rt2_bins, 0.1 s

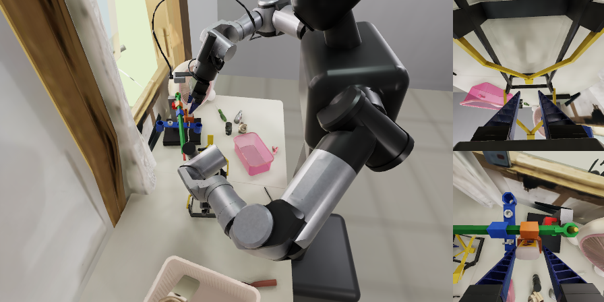R 465 -206 196, 46 15 -87, 33 -95 1, 57. L 342 54 79, 5 -49 -87, 99 10 0, 40. Camera 215 637 828, 8 -70 -71, -99 -12 1

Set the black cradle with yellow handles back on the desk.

0 128 128 128 128 128 128 111 128 128 127 128 128 128 153
